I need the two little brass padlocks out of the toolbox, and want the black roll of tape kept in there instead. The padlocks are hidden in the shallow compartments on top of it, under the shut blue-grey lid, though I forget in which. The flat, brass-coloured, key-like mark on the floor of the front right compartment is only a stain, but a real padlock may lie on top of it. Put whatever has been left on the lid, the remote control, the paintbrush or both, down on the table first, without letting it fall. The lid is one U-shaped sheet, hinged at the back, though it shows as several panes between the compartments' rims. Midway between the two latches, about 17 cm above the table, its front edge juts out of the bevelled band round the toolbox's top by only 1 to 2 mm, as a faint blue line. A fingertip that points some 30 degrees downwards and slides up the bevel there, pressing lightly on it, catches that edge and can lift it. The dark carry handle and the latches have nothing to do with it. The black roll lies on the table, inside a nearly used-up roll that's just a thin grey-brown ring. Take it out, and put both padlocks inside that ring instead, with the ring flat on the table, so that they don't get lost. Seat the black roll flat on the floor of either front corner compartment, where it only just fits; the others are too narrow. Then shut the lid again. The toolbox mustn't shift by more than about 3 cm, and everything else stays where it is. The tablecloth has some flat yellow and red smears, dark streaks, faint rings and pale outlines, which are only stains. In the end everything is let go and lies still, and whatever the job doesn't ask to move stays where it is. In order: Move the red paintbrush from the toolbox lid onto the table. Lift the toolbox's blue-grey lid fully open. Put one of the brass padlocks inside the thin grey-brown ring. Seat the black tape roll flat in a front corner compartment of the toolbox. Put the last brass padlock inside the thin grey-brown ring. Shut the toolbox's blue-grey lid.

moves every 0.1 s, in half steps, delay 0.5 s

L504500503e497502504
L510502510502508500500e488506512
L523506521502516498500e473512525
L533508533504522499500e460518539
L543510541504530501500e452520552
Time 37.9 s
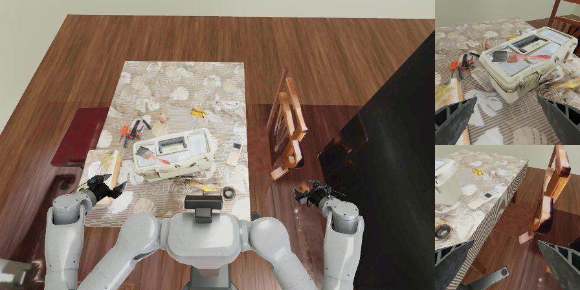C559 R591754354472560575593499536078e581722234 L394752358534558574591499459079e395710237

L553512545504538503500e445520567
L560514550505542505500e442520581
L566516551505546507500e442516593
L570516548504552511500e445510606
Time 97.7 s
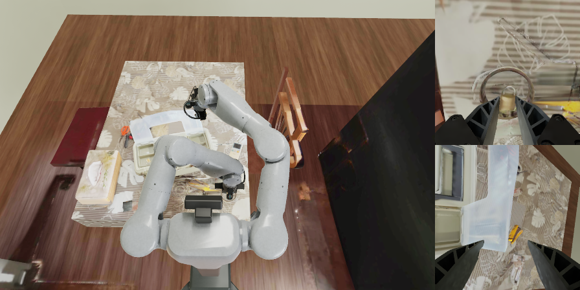C559 R471733439463584541478450584054e547680356 L516806362500600500400500502020e464685355

L503516496498500500514
L500506500500500500507
Le482518509
L498500500e477520512
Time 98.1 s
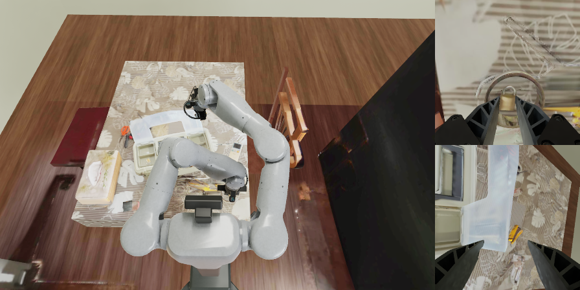C559 R471733439463584541478450584054e547680356 L518812361499600501400499501020e465690356

L479464502496494497500
L457426510498492500500
L431416530502490500500
L417426531502488498500
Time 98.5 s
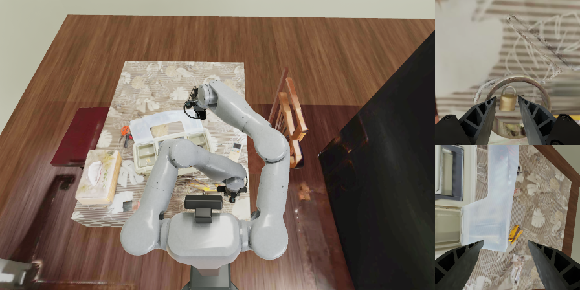C559 R471733439463584541478450584054e547680356 L518813361499600501400499501026e462691358

L407430531502484500500
L405432531502484500500
L408432534502484500500
L406432533500484500500
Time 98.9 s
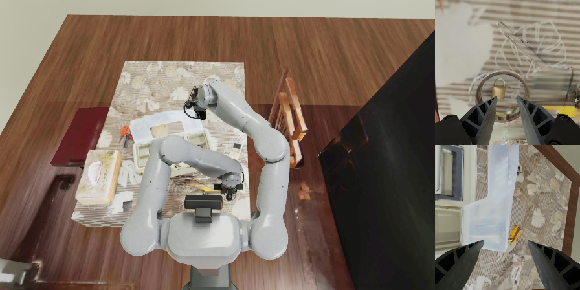C559 R471733439463584541478450584054e547680356 L511802362500600499400500496026e452686358

L406432533502486500500
L406432533502484500500
L407432531502484500500
L406432533502484500500
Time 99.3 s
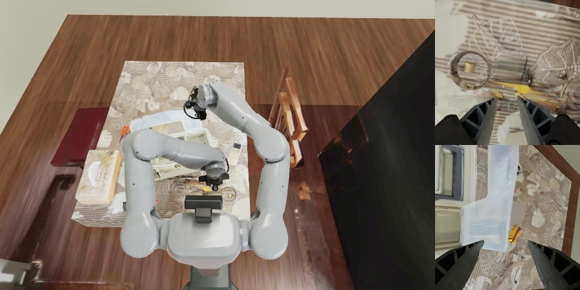C559 R471733439463584541478450584054e547680356 L492788368500600499401500485026e434675353

L407434531502484500500
L408434534504484501500
L445460522502490500500
L482486511
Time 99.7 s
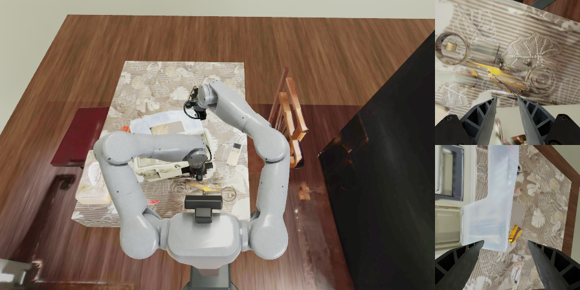C559 R471733439463584541478450584054e547680356 L473775374500600499403500474026e416668344

L493500503
L493500503
L493500503
hold
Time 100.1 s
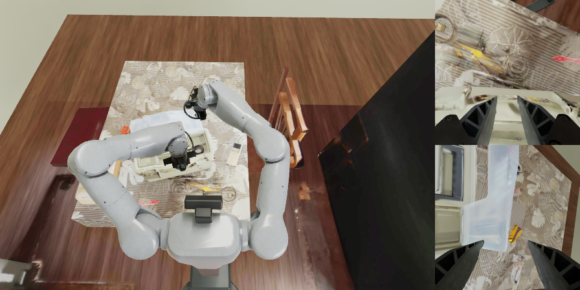C559 R471733439463584541478450584054e547680356 L457763379500600499406500465026e405665335

hold
hold
hold
L454500528502490498500e478508488
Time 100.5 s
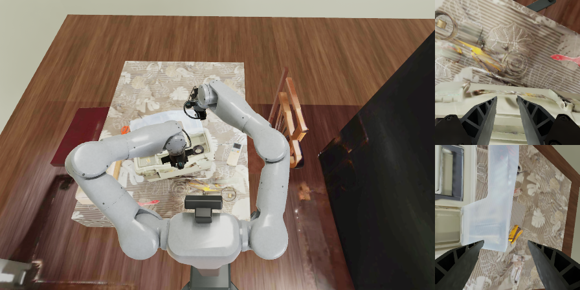C559 R471733439463584541478450584054e547680356 L457763379500600499406500465026e404665334

L345504575504472499500e440524462
L250514583502456498500e415540441
L274522545498460500500e430538448
L392514510498480500500e468520476
L479502502
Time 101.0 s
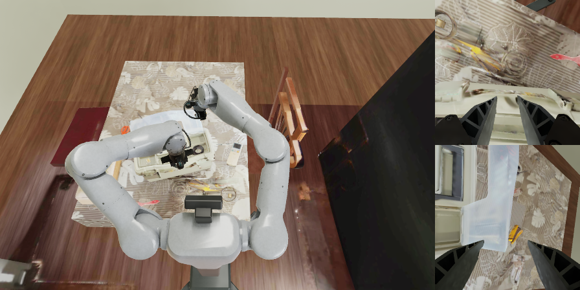C559 R471733439463584541478450584054e547680356 L448763384500600500408500461026e398668331

hold
hold
hold
L500510502
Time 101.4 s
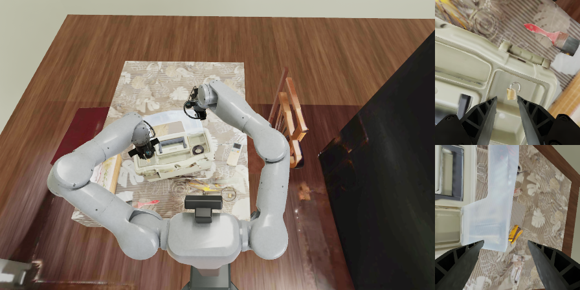C559 R471733439463584541478450584054e547680356 L415766392500600500417500444026e390672325

L499522504
L500530500
L500524500
L500524500
L500528500
L498532498
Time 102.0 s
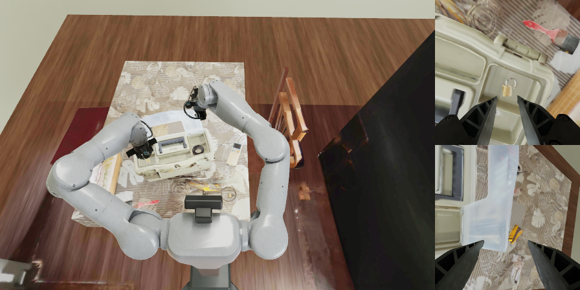C559 R471733439463584541478450584054e547680356 L415769393500600501417500444026e389673325

L498520498
L499508496500498500473
L500504498500498500473
L500502498500500500486
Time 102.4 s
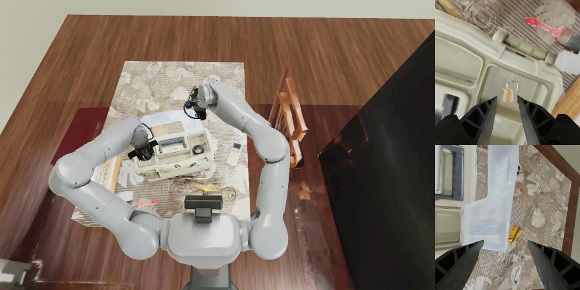C559 R471733439463584541478450584054e547680356 L415773393500600501417500444026e390675327

L500502498500500500486
L500502498498500500486
L500476498
L498450498
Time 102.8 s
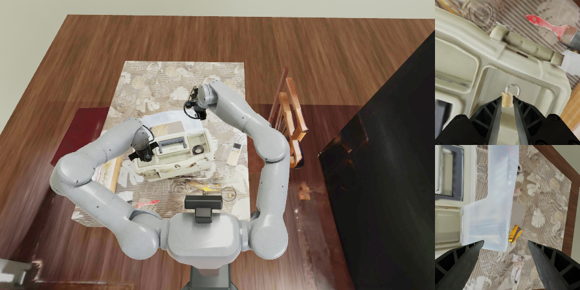C559 R471733439463584541478450584054e547680356 L415775393500600501417500444014e390676328

L499432506
L501430506
L501456506
L501484506
hold
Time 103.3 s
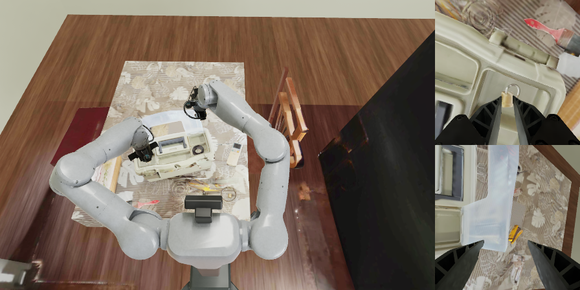C559 R471733439463584541478450584054e547680356 L415771392500600499417499444014e390674327

hold
hold
hold
hold
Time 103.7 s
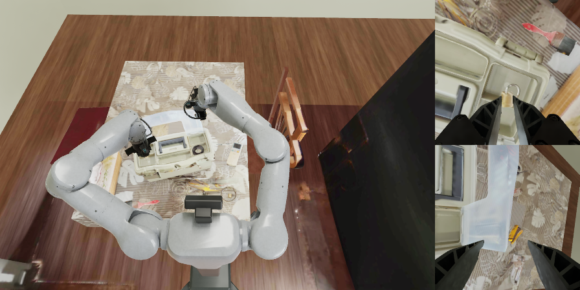C559 R471733439463584541478450584054e547680356 L415763392500600500417500444014e391671324

L536492501502504498490e511490504
L624480491505514497490e541468522
L711478460505526497490e577446537
L738494415500532500490e602438544
L696514386495530505490e601448537
L615520406495522507490e571468524
L543512455497512506490e531488510
L508504489
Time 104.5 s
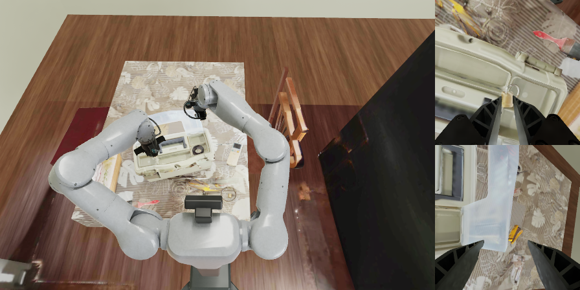C559 R471733439463584541478450584054e547680356 L445760387503600502412504452014e400665328

hold
hold
hold
L506510503e508504510
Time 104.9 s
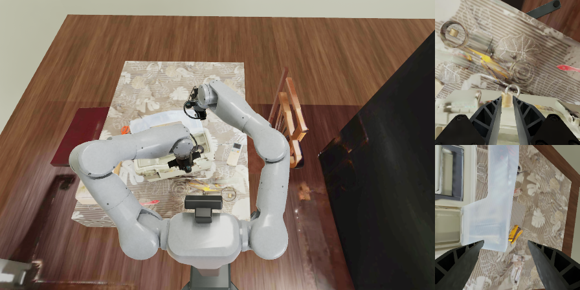C559 R471733439463584541478450584054e547680356 L466762373500600500407500463014e412659333

L524534515501502504490e534510533
L550564524502506509490e571526564
L582596518500510510490e602548584
L614622501499516508490e623572590
L639636473497520504490e633592582
L653636443496522497490e631604563
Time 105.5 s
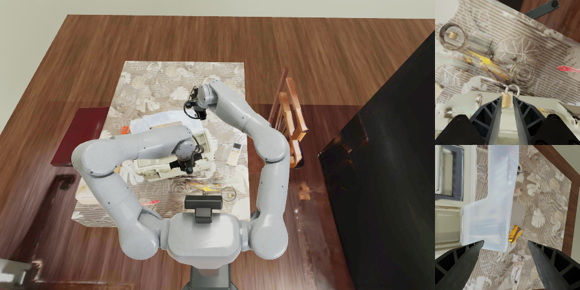C559 R471733439463584541478450584054e547680356 L469766375498600501407499464014e420662339

L651620423496522491490e617602540
L627590420494516491490e592586519
L582554442495510493490e558556507
L535522474e522522502
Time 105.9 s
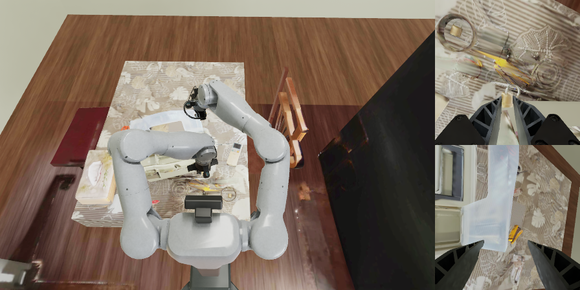C559 R471733439463584541478450584054e547680356 L490787377494600502404495472014e437672351

L507504495
hold
hold
hold
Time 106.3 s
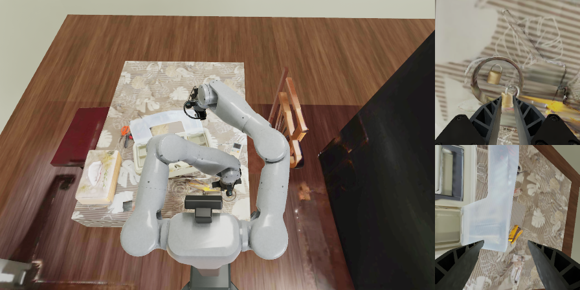C559 R471733439463584541478450584054e547680356 L515806362500600500401500484014e456688358

L494506511
L486510518
L480514521
L488510512
L495516505
L498526502
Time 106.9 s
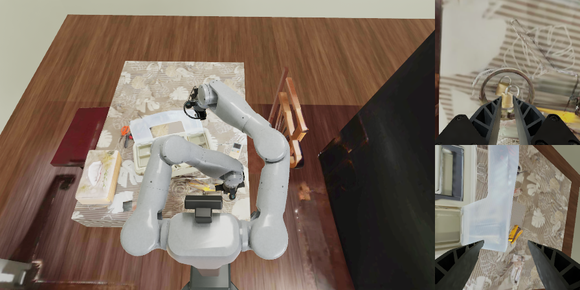C559 R471733439463584541478450584054e547680356 L515806363500600500401500485014e458690358

L496532499
L496520497e495524505
L498508498500498500514e491516504
L498506498500498500507
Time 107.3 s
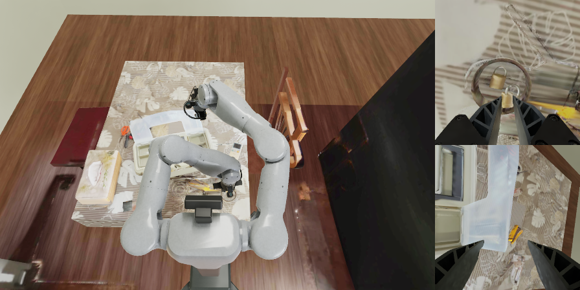C559 R471733439463584541478450584054e547680356 L513809366500600500401501484014e457691359

L498504498
L498500498
L479464494500496502500
L461428489500494500500
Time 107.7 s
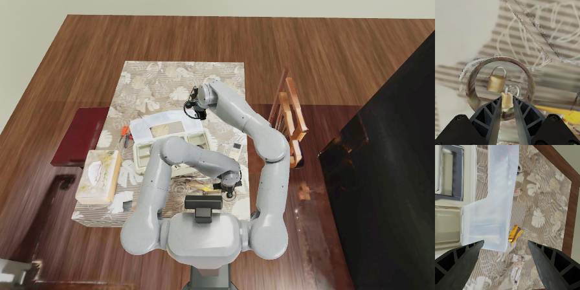C559 R471733439463584541478450584054e547680356 L513812366501600501401501484017e457694360

L441418491500492498540
L423426486500488500540
L416432482502486500540
L418432480502488500524
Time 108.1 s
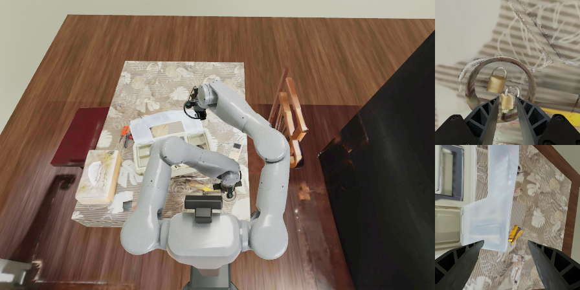C559 R471733439463584541478450584054e547680356 L510808365500600500402500482021e451690359

L418432480500488500511
L418432482500486498500
L418432482502486498500
L418432482502488500500
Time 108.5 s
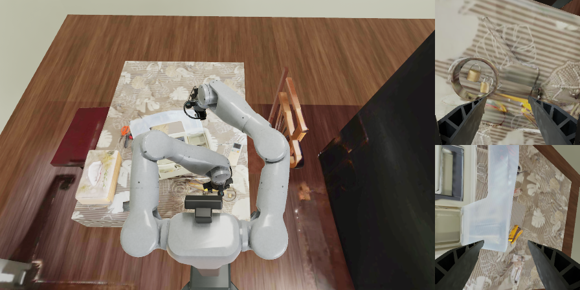C559 R471733439463584541478450584054e547680356 L497795361500600500403500475067e439680356

L418432482500488500500
L418432482502486498500
L420432483502486498500
L420432481500486498500
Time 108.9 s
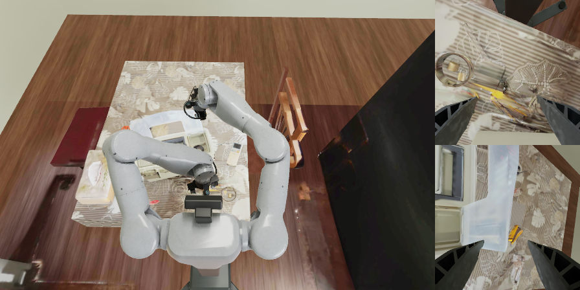C559 R471733439463584541478450584054e547680356 L480782357500600500406500466078e420670346

L422432483502486498500
L424432482503486496500
L457460490503492496500
L494488501
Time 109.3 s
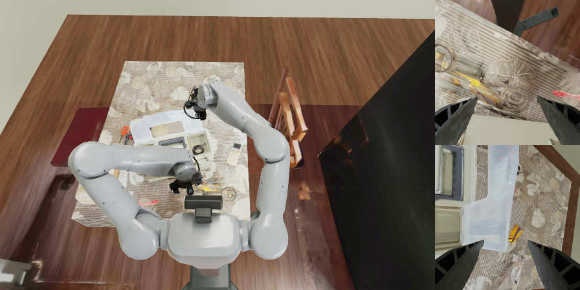C559 R471733439463584541478450584054e547680356 L460767352499600499410499457078e398666327

hold
hold
hold
R495526505e497514506
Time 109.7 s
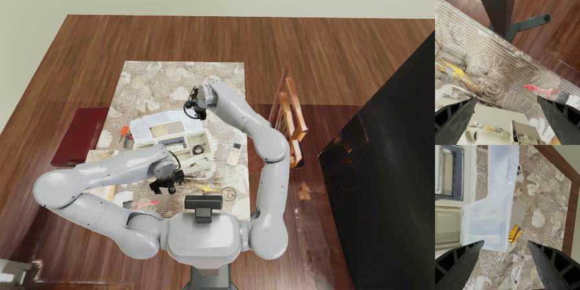C559 R471733439463584541478450584054e547681356 L448757349500600500413500450078e386669313

R485578513e489538516
R484596511e485546517
R492562500e490528510
R496516499
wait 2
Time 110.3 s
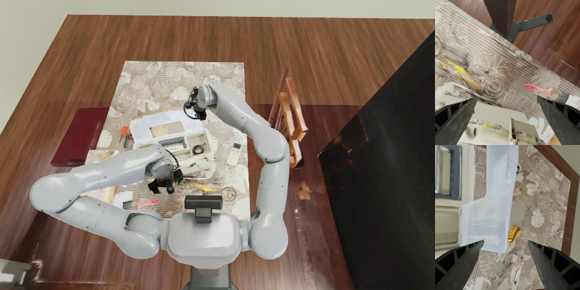C559 R470738441463583542479448583054e546683357 L448757349500600500413500450078e385670311

hold
R501502494498500502500e504500499
R504504478e521500498
R512506458496502499500e542498494
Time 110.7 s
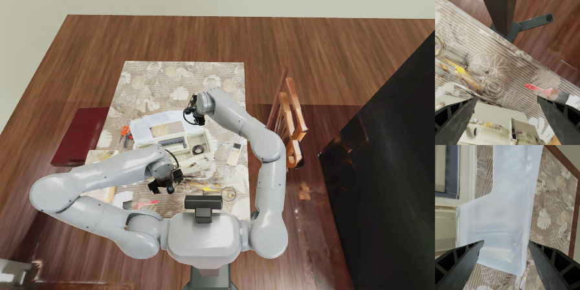C559 R469746441463584540478450584054e547687358 L448757349500600500413500450078e385670311

R516506438e557498490
R519504422496500501500e568498484
R521492419e571498481
R525484421502498500500e570498476
R522482427e563500477
R519484441504498501500e551500479
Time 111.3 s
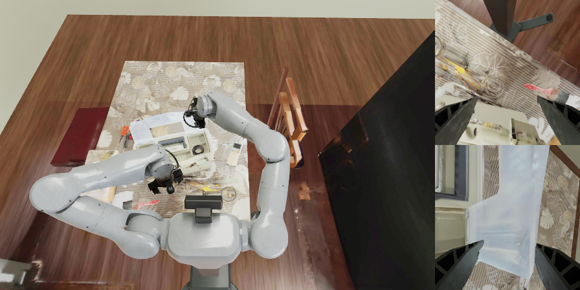C559 R471747431463585539479452585054e554687356 L448757349500600500413500450078e385670311

R513488466e531500486
R508494487e514500492
R502496498
hold
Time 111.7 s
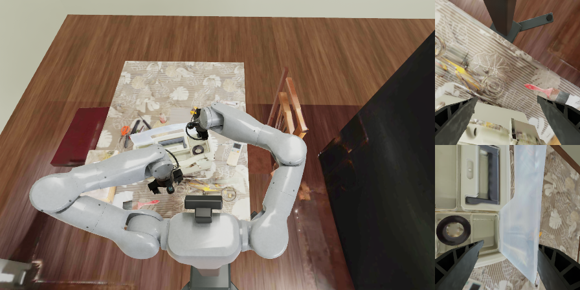C559 R475746417463585539478452585054e564687354 L448757349500600500413500450078e385670311

hold
hold
R504524491e508512500
R510582469e522540500
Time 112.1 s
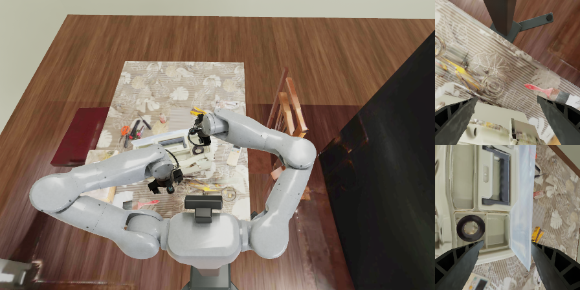C559 R476745413463584540478451584054e570688352 L448757349500600500413500450078e385670311

R517630444e533564500
R517616440e529558499
R509556465e514530499
R504516491
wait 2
